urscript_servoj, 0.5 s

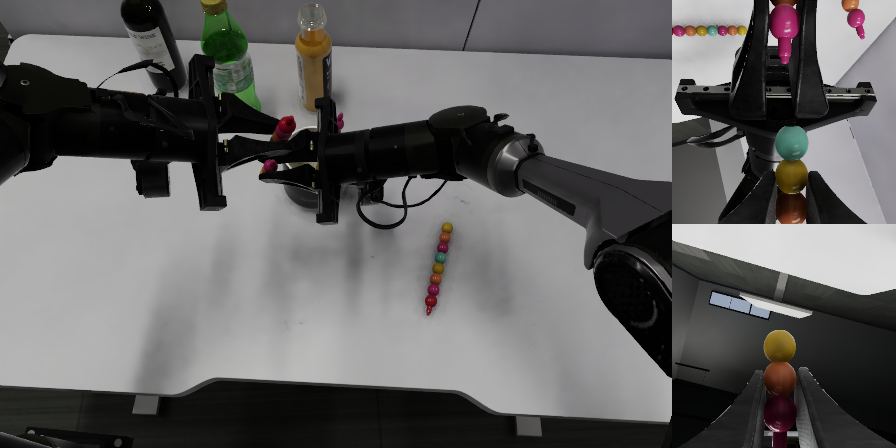R joints 31 123 -79 91 53 40, 340 99 170, 1 94 -34, -96 -8 -26, 15. L joints -12 84 -57 -70 52 -61, 319 84 263, 31 -82 -49, 94 18 30, 15. Camera 18 0 703, 43 3 -90, 7 -100 0
servoj([0.5426, 2.1517, -1.3861, 1.5898, 0.9247, 0.7062]) # right
rq_move(216) # right
servoj([-0.2117, 1.4643, -0.9903, -1.2297, 0.9093, -1.0727]) # left
rq_move(216) # left

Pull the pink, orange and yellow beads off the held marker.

servoj([0.4304, 1.9061, -1.3053, 1.4257, 1.0307, 0.8911]) # right
rq_move(255) # right
servoj([-0.1660, 1.5648, -0.9257, -1.3385, 0.9087, -0.8516]) # left
rq_move(255) # left
